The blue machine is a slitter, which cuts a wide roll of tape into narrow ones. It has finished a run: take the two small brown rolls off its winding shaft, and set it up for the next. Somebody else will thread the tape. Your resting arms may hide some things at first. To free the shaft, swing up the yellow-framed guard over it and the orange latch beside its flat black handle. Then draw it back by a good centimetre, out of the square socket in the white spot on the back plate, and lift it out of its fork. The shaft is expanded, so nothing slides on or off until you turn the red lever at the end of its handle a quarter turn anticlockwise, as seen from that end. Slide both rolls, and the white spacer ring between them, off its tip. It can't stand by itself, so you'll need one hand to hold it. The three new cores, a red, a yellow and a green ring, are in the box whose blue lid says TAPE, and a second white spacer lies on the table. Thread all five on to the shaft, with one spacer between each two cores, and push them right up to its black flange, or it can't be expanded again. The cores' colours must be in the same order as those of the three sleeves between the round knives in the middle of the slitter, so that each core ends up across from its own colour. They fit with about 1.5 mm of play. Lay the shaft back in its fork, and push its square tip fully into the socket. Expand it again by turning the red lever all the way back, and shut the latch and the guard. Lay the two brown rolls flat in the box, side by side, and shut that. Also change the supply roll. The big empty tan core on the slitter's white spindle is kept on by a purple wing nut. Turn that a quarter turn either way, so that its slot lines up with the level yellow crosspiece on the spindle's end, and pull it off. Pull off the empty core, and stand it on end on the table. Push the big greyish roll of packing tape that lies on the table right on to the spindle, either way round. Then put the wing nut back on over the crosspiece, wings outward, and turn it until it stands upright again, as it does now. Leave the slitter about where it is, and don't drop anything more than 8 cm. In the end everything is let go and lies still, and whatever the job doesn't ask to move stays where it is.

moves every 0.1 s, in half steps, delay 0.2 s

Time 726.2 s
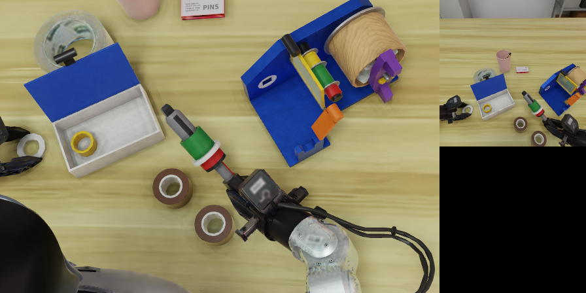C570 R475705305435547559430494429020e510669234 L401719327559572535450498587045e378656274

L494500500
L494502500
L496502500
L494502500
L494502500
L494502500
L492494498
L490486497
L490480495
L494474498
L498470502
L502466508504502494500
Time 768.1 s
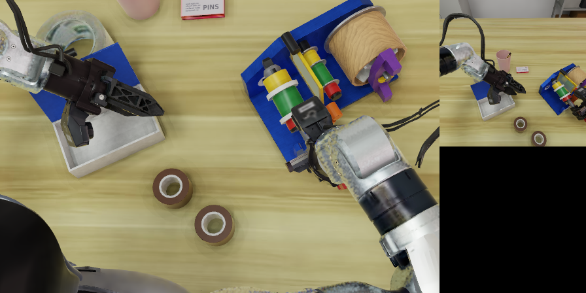C570 R503702312485595526411499454020e527647266 L456685322576562482555423467046e400633302

R507516488477502489490e488486537
R511516487477502487490e490482533
R515516485481502487490
R515520485481502489490
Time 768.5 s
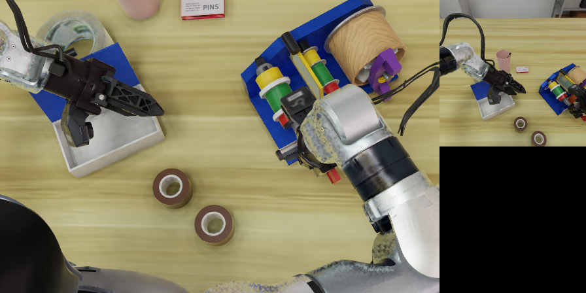C570 R502703313489598514412497453020e524647274 L456685322576562482555423467046e400633302

R515516487488502491490
R517516487491502490490
R517518489495502490490e502484502
R517518489496502492490e504482502
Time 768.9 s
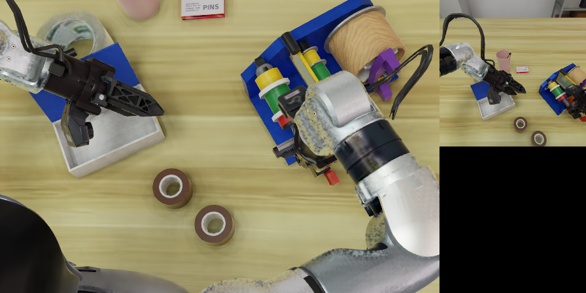C570 R501704313491599509412497453020e523646277 L456685322576562482555423467046e400633302

R515522487494502494490
R515526487494502494490
R517524489496502492490
R519524489495502490490
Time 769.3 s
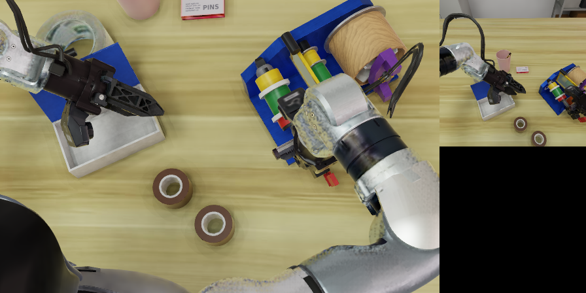C570 R501706313492599509412497454020e523644278 L456685322576562482555423467046e400633302

R519520489496502492490
R519524489495502490490e500496502
R519530487495500490490e500498502
R519532487495502490490
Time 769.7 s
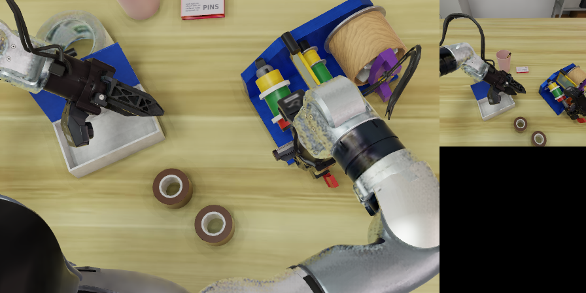C570 R501708313492599509412497453020e523645278 L456685322576562482555423467046e400633302

R519530487497502490490
R500500500500500500490
R500500500500500500490
R504494502
